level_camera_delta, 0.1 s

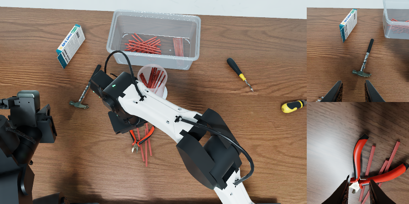R -68 788 266, 1 100 -1, 93 -1 37, 23. L -278 625 257, 1 48 87, 100 0 -1, 23. Camera 858, 0 91 40, 100 0 0

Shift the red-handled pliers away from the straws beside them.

R499500499500500501501 L500500500500500500501
